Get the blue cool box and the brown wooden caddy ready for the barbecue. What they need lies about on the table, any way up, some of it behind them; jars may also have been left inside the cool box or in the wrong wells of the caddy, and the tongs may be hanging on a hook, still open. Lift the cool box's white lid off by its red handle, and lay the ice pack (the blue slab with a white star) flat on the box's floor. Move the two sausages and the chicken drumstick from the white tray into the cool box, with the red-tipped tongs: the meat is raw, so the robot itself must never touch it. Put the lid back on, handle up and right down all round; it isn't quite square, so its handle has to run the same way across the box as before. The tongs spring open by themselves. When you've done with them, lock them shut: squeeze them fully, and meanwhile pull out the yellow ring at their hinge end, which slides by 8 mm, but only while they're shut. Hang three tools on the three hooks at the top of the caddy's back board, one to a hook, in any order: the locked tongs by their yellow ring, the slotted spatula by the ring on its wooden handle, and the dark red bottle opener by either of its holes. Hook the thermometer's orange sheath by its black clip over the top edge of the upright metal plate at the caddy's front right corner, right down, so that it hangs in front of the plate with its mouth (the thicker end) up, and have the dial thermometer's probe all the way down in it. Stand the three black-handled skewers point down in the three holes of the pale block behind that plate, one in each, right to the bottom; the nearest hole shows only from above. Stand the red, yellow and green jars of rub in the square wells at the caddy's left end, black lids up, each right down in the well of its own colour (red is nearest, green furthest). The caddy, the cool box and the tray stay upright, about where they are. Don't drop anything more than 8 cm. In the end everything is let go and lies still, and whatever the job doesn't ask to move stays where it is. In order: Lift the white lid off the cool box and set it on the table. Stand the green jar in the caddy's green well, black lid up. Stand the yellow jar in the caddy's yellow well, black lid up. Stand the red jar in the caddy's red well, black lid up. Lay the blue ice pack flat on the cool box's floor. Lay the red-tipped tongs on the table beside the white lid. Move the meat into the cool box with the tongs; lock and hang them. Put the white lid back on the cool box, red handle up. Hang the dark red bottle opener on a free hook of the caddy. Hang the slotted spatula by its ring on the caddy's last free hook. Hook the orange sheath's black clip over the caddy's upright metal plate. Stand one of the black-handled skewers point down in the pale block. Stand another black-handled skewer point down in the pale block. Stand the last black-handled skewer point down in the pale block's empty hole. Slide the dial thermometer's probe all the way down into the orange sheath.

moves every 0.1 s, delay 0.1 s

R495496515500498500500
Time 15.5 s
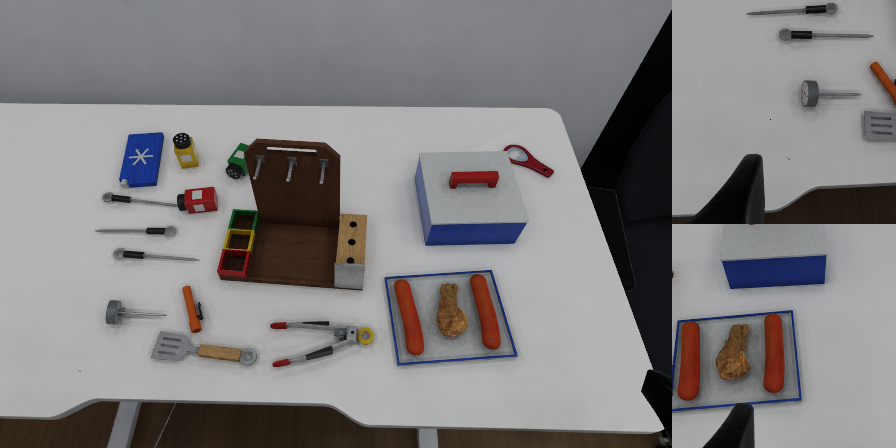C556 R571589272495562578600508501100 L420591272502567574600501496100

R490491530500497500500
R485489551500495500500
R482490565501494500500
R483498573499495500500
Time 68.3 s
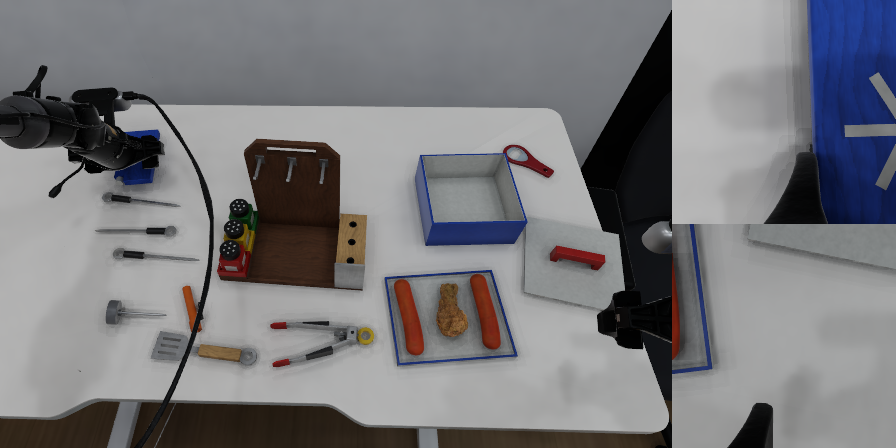C556 R585623298499594533600504492086 L411654386496588548599498512064

R454493496483521529500 L549457460488481474490
R452498495480521529500 L558466451484479470490
R451500495478521529500 L561470446483478469490
R450501496477520528500 L563469445482478469490
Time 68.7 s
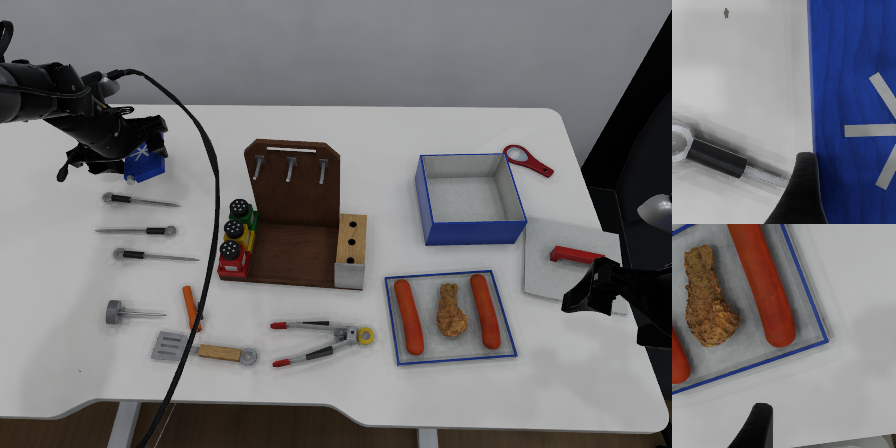C556 R571621298476595521589530465086 L424641373510593535591477535064

R449501496476520527500 L564467445482479469490
R450500496475520526500 L565466445481479469490
R451499497474520525500 L564465444480480469490
R452498498472519524493 L565466444478480469490
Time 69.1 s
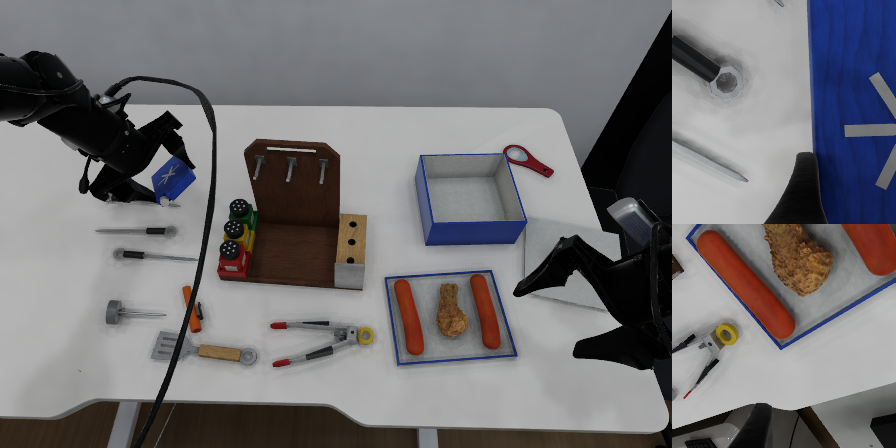C556 R556621298452587507566541437086 L442631354532592521568462563064

R453497499472519523493 L565467443477481469490
R454495500471519522500 L566470444475483470490
R455495501470518521500 L567472444473485470490
R456494502468518521500 L566474446472486472490
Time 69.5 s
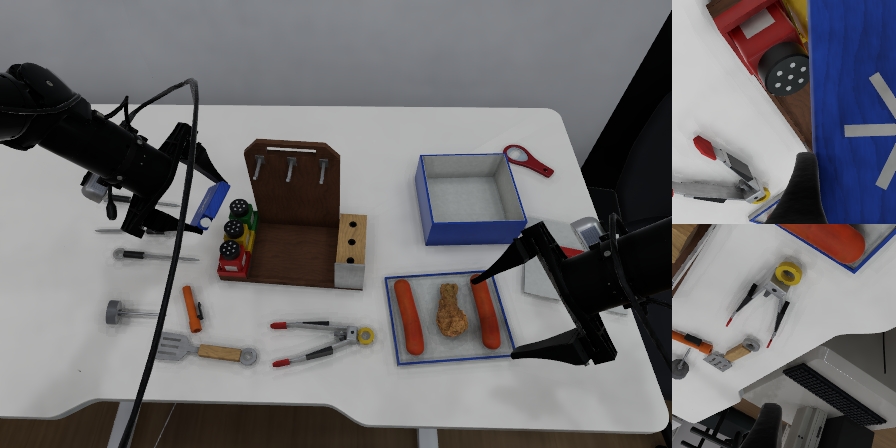C556 R542621299432573497539533414080 L461623336555583509538465586064

R457494503468517520500 L565476446470486473490
R457493505467517519500 L562477449469486474490
R457494506467517519500 L559478451468486475490
R456496507467516518500 L556479454468486477490
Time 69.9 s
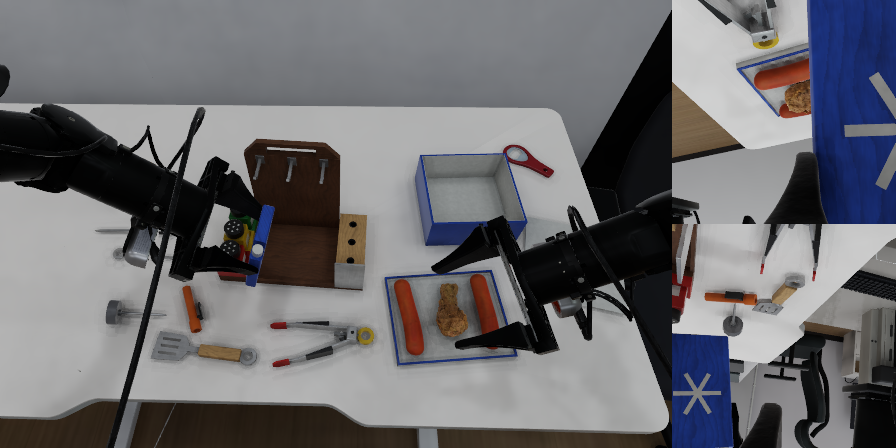C556 R529620301417555491515507401080 L479619319574567496515490598064

R455497507467515517500 L554479457468486478490
R459500502477510512500 L547485469477491483490
R464502497487505508500 L541492481486495488490
R477502496495501505500 L527495491494498493490
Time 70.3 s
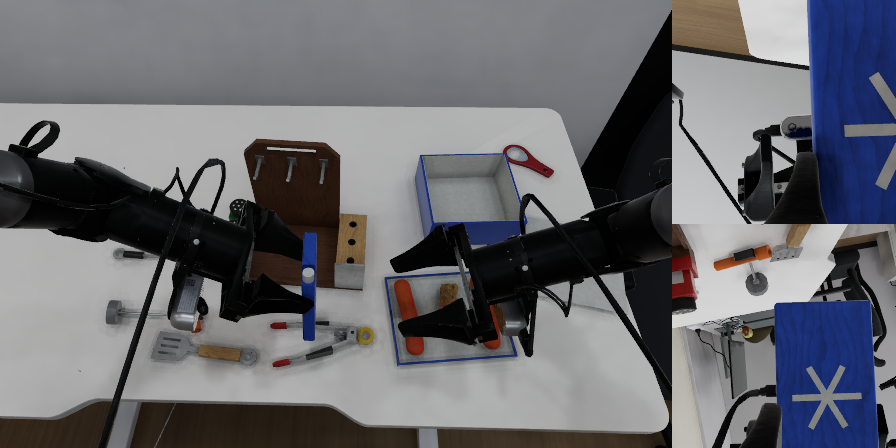C556 R516620304408539492500479402080 L494616306585551490500519598064

R488501496497500503500 L515496495497500495490
R495501496 L508495497499501496490
R497501497 L506495497499501497490
R498501497 L506494497499501497490
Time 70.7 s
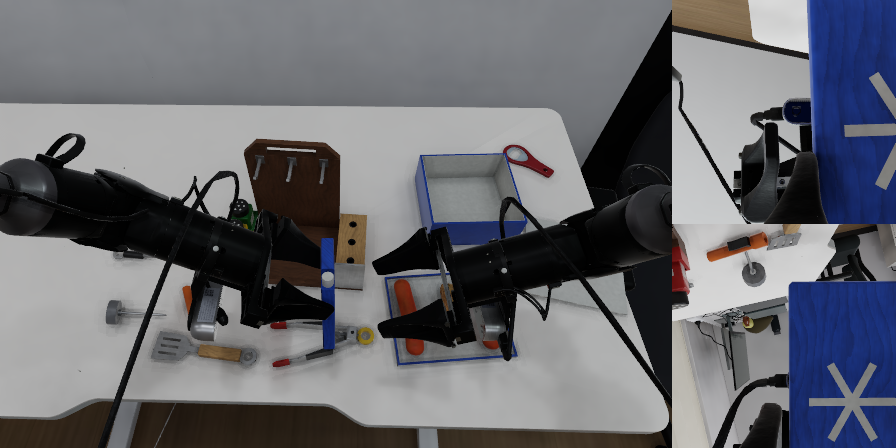C556 R512620304407537491500477403080 L498617305586549490498523597064

R498501497 L506494497499501496490
R498500497 L505495497499501497490
R499499497 L504495497499502497490
R499499498 L502496497
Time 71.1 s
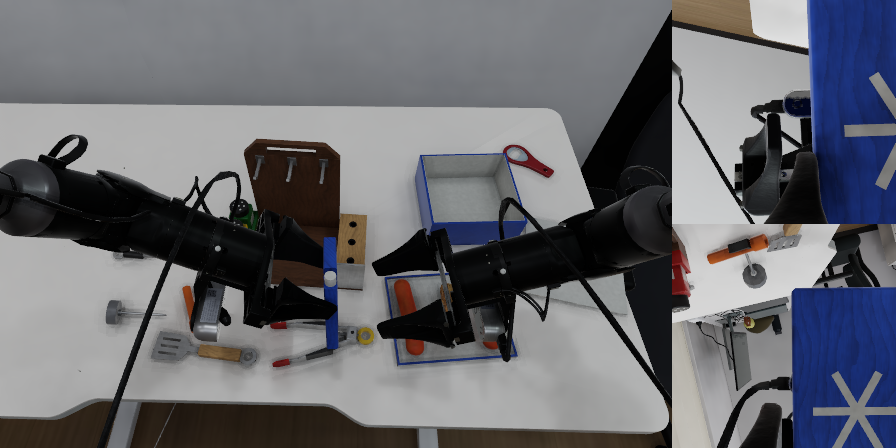C556 R511621304407537491499476403080 L498616305587548490499523597064

R499499498 L501498499
R499499498
hold
L500499502
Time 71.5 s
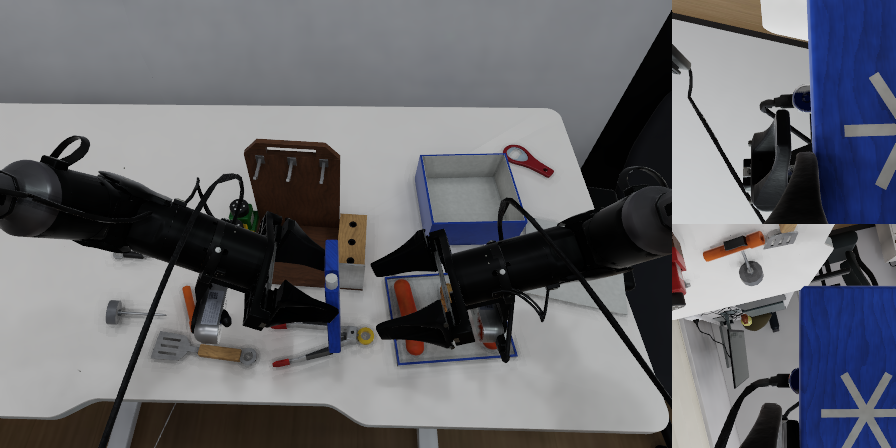C556 R511620303407536491500476403080 L499616304588546488500525597064

hold
hold
hold
hold
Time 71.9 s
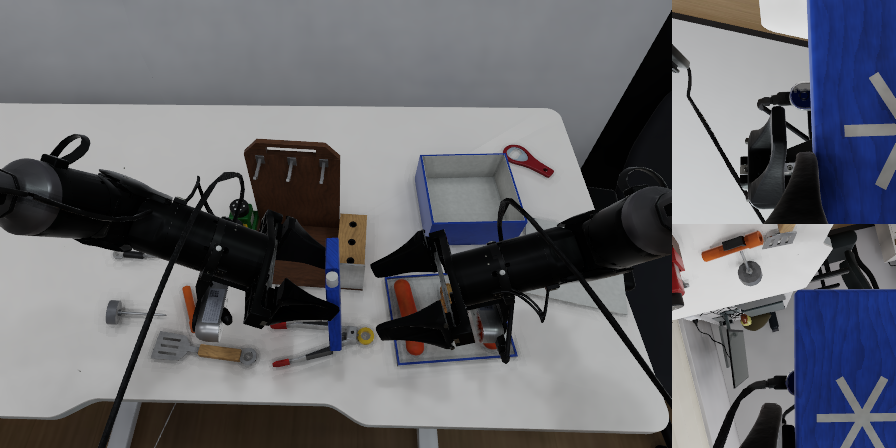C556 R511620303407536491500475403080 L499615304588546488500524597064

R488504499
R476508498501500500500
R471511497
R472513500
R478512502
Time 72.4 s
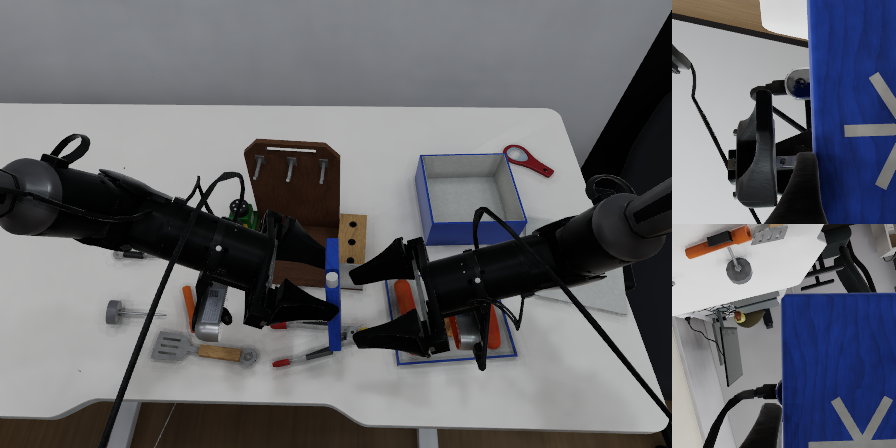C556 R504622301407534489502475403080 L499615304588546488501524597064

R483510504
R490507505
R496505505
R499504505
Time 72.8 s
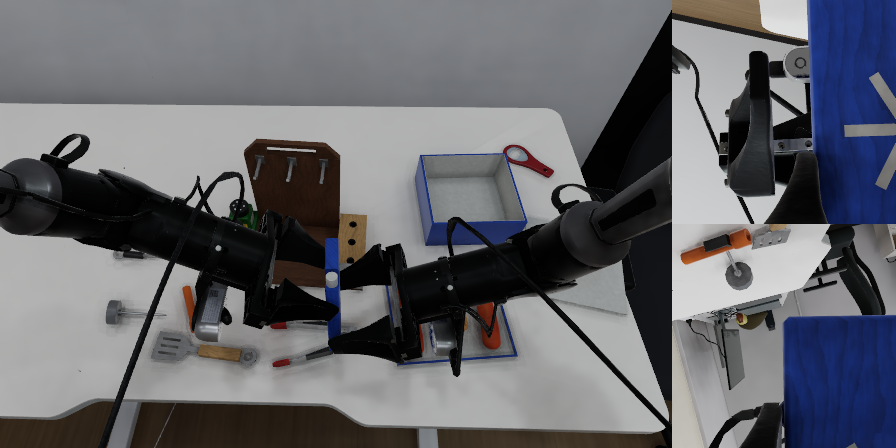C556 R498624301407534490501475403080 L499616304588546488500524597064

R500503505
R500503505
R500503505
R500503504502500499460
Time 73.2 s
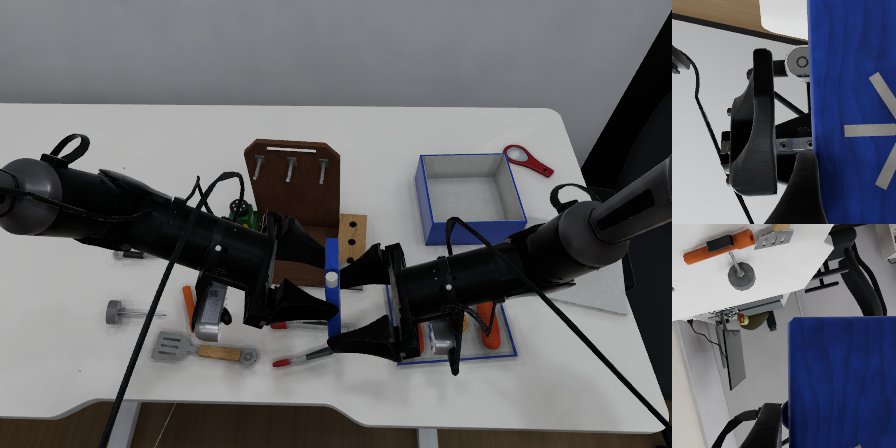C556 R498624301407535490501475403080 L499616304588546488500524597064

R500502502501500499460
R500501501501500500460
R500501499500500500460
R500500499500500500460
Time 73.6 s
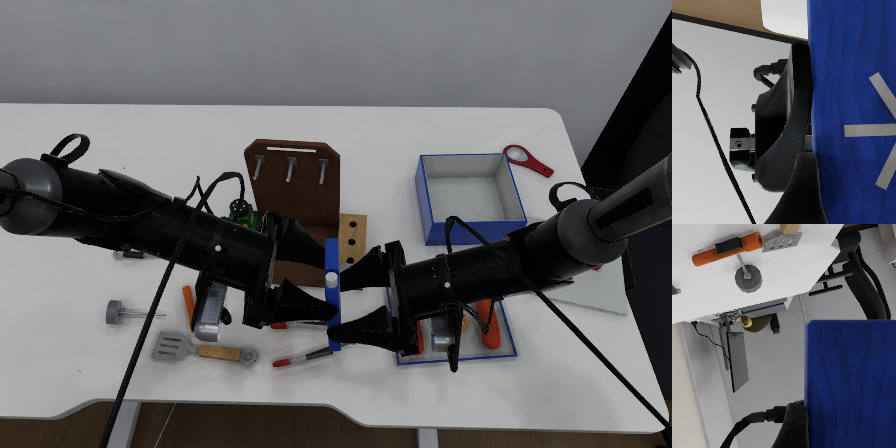C556 R498625302407536491500476403063 L499615304588546488501524597064

R500500499500500500460
hold
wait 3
L500500500500499500517
L500500500500499500517
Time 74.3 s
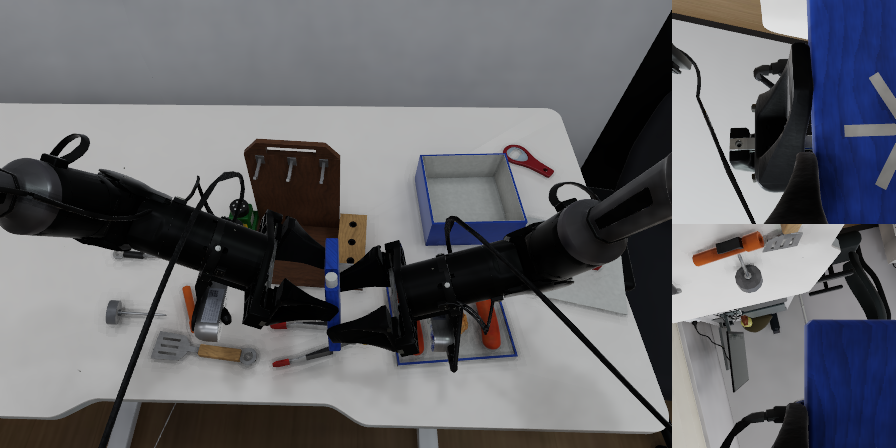C556 R498625302407536491500476403063 L499615304588546488501524597064

L500500500500499500514
hold
hold
hold
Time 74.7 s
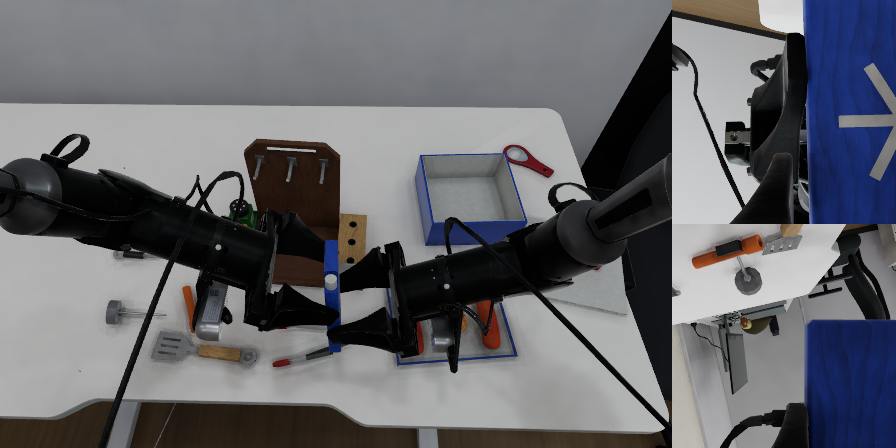C556 R498625302407536491500477403063 L499615305588546489500524597079

hold
L492498500
L484494502
L475488503
L470485501
R508498503509495501490 L460483498504503502500
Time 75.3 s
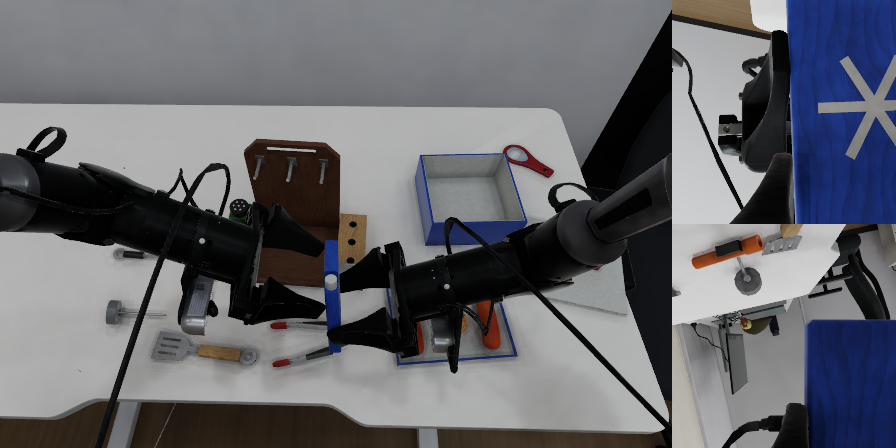C556 R498625302407536491500477403063 L494613306588547490499522597079

R517496505518490501490 L451483497508506505500
R518497505528484501490 L450492494517511509500
R515497506534481501490 L452501492523514513500
R511497507537479501490 L455508491528517516500
